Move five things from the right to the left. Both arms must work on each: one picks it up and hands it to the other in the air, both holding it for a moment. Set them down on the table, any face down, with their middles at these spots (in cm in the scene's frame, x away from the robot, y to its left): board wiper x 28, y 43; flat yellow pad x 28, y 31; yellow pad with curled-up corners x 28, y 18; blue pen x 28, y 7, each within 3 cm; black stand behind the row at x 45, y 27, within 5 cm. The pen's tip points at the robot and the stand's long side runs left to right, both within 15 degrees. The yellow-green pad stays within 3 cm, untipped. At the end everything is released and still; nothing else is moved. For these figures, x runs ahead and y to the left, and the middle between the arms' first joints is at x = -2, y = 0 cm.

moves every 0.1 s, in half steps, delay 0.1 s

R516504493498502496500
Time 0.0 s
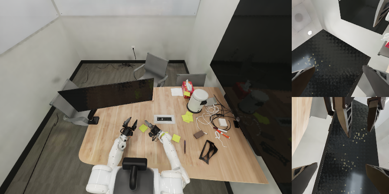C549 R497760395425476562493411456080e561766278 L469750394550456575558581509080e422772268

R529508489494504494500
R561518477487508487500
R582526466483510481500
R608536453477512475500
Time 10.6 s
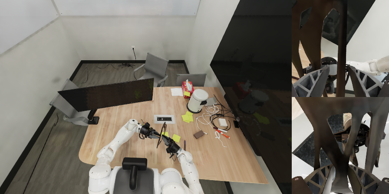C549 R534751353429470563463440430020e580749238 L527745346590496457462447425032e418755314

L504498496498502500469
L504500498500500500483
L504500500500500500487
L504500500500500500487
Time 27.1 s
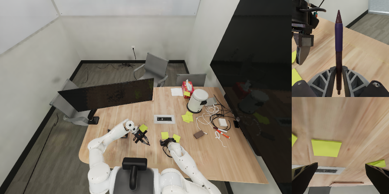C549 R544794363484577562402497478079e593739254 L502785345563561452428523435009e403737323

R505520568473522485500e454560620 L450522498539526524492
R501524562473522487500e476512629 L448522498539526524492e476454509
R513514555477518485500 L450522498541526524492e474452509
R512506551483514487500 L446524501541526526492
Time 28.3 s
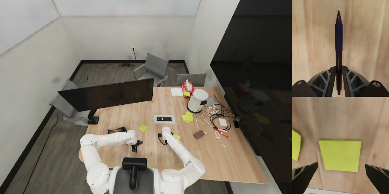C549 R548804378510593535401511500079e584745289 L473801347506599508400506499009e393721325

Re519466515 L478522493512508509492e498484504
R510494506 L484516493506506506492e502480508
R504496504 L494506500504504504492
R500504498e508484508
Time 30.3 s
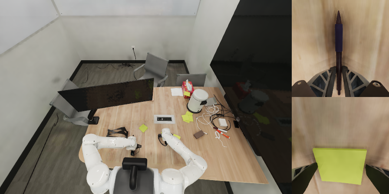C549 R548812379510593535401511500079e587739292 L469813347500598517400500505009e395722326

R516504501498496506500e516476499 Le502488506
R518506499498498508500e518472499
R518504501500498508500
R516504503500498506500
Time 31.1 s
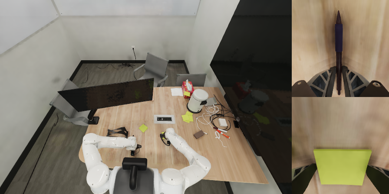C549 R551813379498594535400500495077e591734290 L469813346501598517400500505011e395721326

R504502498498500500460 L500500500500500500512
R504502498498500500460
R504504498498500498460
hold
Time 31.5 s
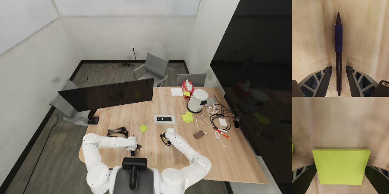C549 R551813379498594534400500495075e591733291 L469813346501599517400500505024e395721326

hold
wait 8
R500498498 L500494500
R500492498 L500486500
R498480498502500502490 L502472502500500498500
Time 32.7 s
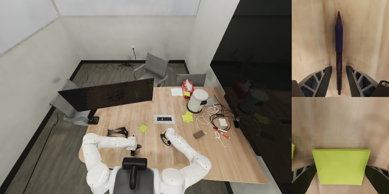C549 R551813379499594534400500496075e592733291 L469813346501599517400500505024e395720326

R498470500 L502462502498498496500
R496456498506500508490 L508452508491494488500
R490448496509498514490e525460481 L517446513487492481500
R490444492513498521490e532452466 L527446523483490471540
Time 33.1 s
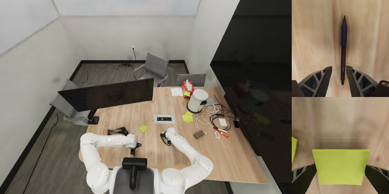C549 R549807378494593536400496495075e594730288 L472805346507599512400506503024e392718325

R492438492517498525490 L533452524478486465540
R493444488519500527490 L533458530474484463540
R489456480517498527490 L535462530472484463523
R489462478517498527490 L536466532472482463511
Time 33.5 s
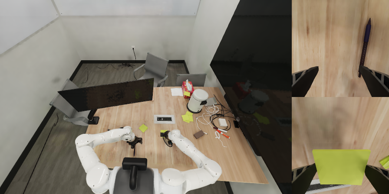C549 R544795376472583548404474490072e600720279 L481794350535593494407534490077e388716322

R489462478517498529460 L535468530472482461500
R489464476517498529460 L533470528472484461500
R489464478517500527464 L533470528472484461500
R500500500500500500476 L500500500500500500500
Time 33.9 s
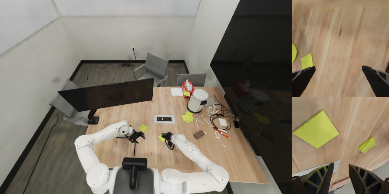C549 R540786373456569558411457484015e603714272 L488787355559579482420553473079e387717321

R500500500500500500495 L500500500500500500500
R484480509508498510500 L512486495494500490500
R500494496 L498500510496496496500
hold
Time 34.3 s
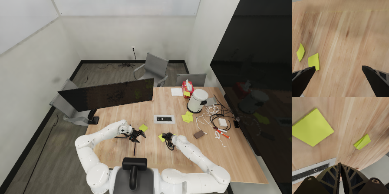C549 R539785373454567559412455483000e603713270 L490786356562576481422556471079e388718321

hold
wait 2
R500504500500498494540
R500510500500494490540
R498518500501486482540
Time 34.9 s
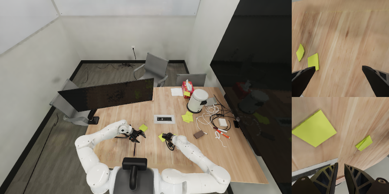C549 R540786373456568558411457482020e603713271 L489786356562576481422555471079e388718321

R502524502503482472540
R502530502502476464537
R500534502502472460522
R500536506502474460507
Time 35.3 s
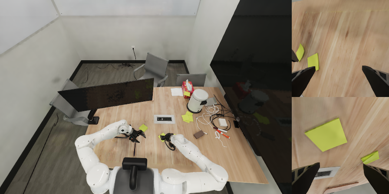C549 R542794372466579551408483466078e602717274 L489786356562576481422555471079e388718321

R498538506502474462500
R494536504502476468500
R494534504503480474500
R494526504501486482500
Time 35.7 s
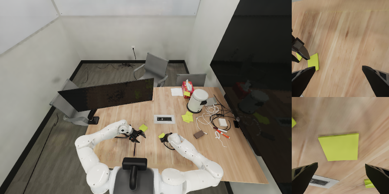C549 R543801372478585548412504452079e600721279 L489786356562576481422555471079e388718321

R494518504502492490500
R494508504
R496502502
hold
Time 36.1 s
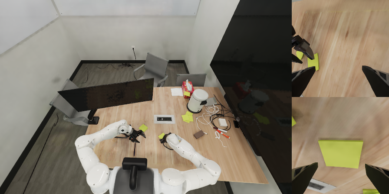C549 R543805372482586547415510448079e599723281 L489786356562576481422555471079e388718321

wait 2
R496514502
R496528504
R496536498
R496536498
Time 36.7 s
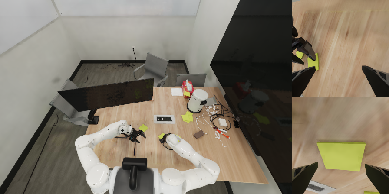C549 R543808373482586548415511448079e598724282 L489786356562576481422555471079e388718321

R500526500
R504516502
R508506508
R510504508498498502500
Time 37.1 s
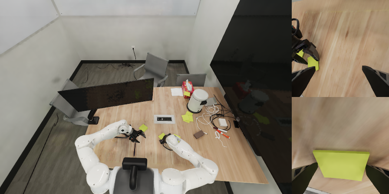C549 R543812373481586548415511448079e598726283 L489786356562576481422555471079e388718321

R508502510496496506500
R508504510494496506500
R506504508494496506500
R504504506494496506500
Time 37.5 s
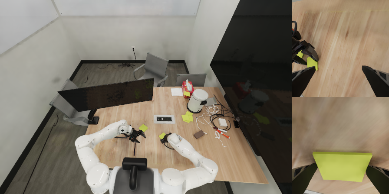C549 R544813375476586544416505445079e597726283 L489786356562576481422555471079e388718321

R502504504496496506500
R500504502498496506500
R500502500498498502460
R502502498498500500460
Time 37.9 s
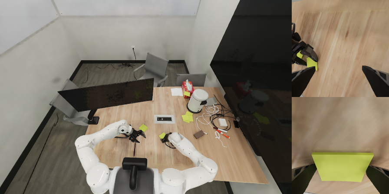C549 R545813375471586542418500443077e597726284 L489786356562576481422555471079e388718321

R500502498498500500460
R500502498500500500460
R500502498500500500460
hold
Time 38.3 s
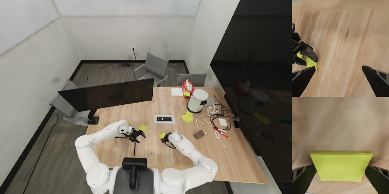C549 R545813376471586542418500443075e597726284 L489786356562576481422555471079e388718321

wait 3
R500496498 L502494498498498494500
R500490498 L504490496493496488500
R498476498498500502490 L502482496487490481500
R496462500500500504490 L502476496481488473500
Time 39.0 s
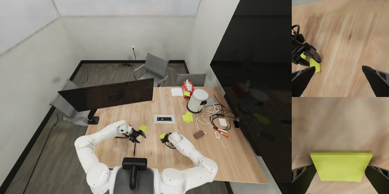C549 R544813374471587540418499443075e598725284 L491784355567571479426559467079e386719320

R490440498501500512490 L500470494476484465500
R482430491497502520490 L502466494474482459500
R475420485497502528490 L502466492472482459500
R469416477496502534490 L502466490470482459500
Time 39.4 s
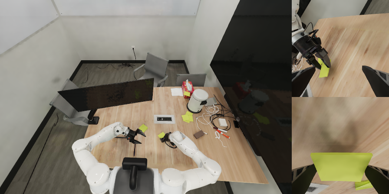C549 R539802372460584538419487443075e600721281 L492777353585547476448569449079e383722315

R469416473494502536490 L502466490470482457500
R465418472494502538490 L502468490472482459500
R463418470494504538490 L502470490472482459500
R465420470494504538490 L504466490470482457500e498542468
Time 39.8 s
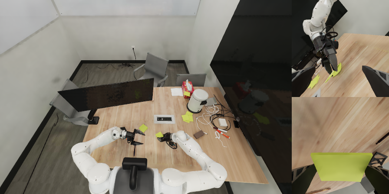C549 R530785365438571534426461445075e602715275 L494768350597513481478568430079e381727310

R465420470494502538490 L502470490470484459500e500546466
R464420468494502538490 L504468490472484459500
R463420470494502540490 L508468490474484461500
R462422468492502538490 L507470488474486465500
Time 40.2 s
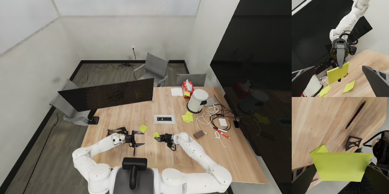C549 R521768358420551531441438449075e604710270 L494761349598480494506555417079e381735304

R465428470494502536490 L518470491481490473500
R465430472496502534490 L526472497485492479500e517538481
R471446477495502526490 L534470500491496486500e519538485
R477454481495500522490 L538476502494498492500
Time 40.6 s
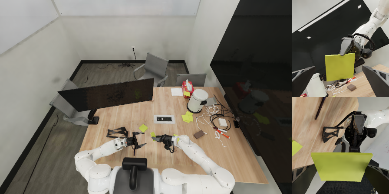C549 R513754352409530530459422453075e604706266 L498755348593463504520541411079e384741301

R485468487497500516490 L530478505
R490480492498500510490 L522484503
R496490496 L510492504
R500494500 L504494502e506510494
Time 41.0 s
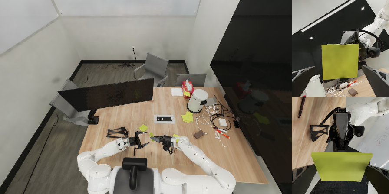C549 R510748349407521529467417456075e604705265 L504752348592461506522539411079e386744301

Le504508492
hold
hold
hold
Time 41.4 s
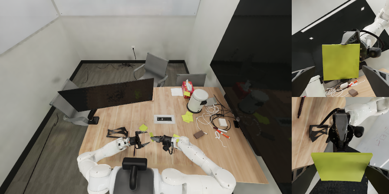C549 R510748349407521529468416456075e604705265 L504751349592461505522539411079e387745300

hold
L506494496498498502500
L510488492496494504500
L512488493
L512490497
L512494497
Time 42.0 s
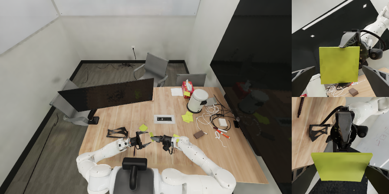C549 R510748349407520529468417455075e604705265 L506750348592463509524538410079e386745299

L510496496e507516488
L508498496e507516486
L508500496
L510496498
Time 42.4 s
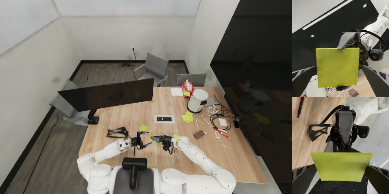C549 R510748349407520530468417455075e604705265 L508749347592463509524538411079e387747298

L512494501
L506494504498494496500
L502498502498488494500
L500502496496488494500
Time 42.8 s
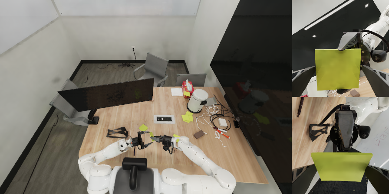C549 R510748349407520530468417455075e604705265 L510748348591461512527537411079e388749297

L500502496496488492500e506522468
L498500500498492496500e507518474
L498500502
L498498504500498500460
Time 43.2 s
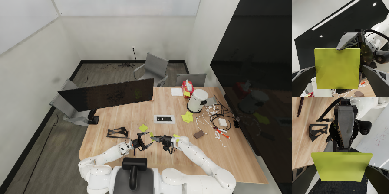C549 R510748349407520530468417455075e604705265 L510748347589459519534534412079e389752293

L498500502498500500460
L500500500500500500460
L500502498500500500460
L500502500500500500467
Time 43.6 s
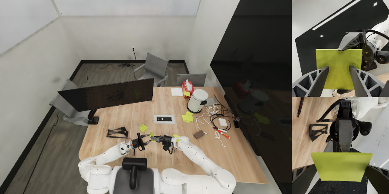C549 R510748349407520530468417455075e604705265 L510748348589459519534534412026e389752292

L498500500500500500484
hold
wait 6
L498502500500502500540
L496504502502504500540
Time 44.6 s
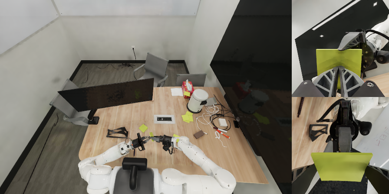C549 R510748349407520530468417455075e604705265 L509748347589458519534534412005e389752292

L496506504502506502540
L496506502502508504540
L494506502504506504536
L492506504504506502521
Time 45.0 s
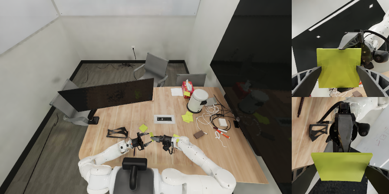C549 R510748349407520530468417455075e604705265 L509749348590459514530536411066e389751294

L494506502502508502507
L494506504502508504500e504504500
L496504504504506502500e506506498
L498502506502504500500
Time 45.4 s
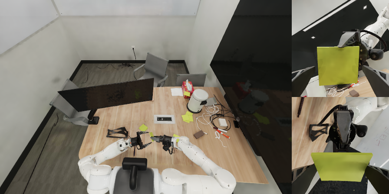C549 R510748349407520530468417455075e604705265 L507750348592461508524538411079e389750295

L508498504
L516492503
L518494499
L516496495e514516491
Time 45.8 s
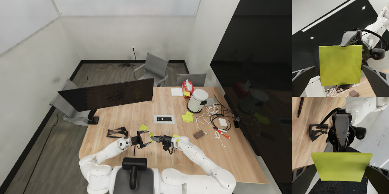C549 R510748349407520530468417455075e604705265 L508749349592461507523539411079e390751296

L514498493e513516487
L512496493
L512496497
L516492501
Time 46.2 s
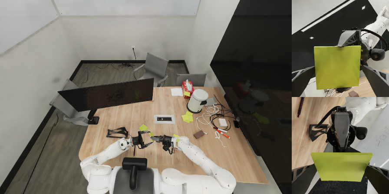C549 R510748349407520530468417455075e604705265 L511749348592461507523539411079e392753295

L512492501498494496500
L506496500498490494500
L502500496496490492500
L500500498494488492500e510522465
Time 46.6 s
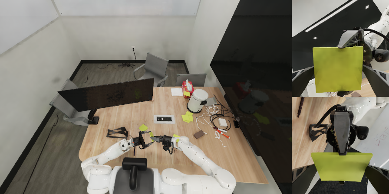C549 R510748349407520530468417455075e604705265 L512748349590459512528537412079e393755293

L500498498496492494500e509518472
L500498500496496496500
L500498502500498498460
L502498500500500500460
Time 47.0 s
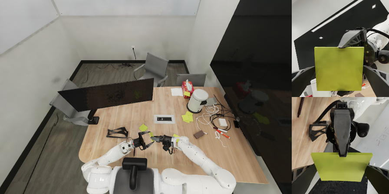C549 R510748349407520530468417455075e604705265 L512748349588457517534534412077e394757289

L502498500500500500460
L502498500500500500460
L502498500500500500460
hold
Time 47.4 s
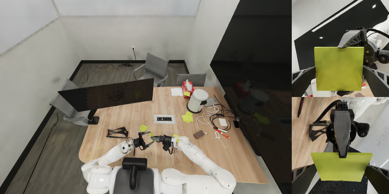C549 R510748349407520530468417455075e604705265 L512748349588457517534534412075e394757289

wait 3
R498500500500500500514
R498500500500500500506
R498500500500500500505
hold
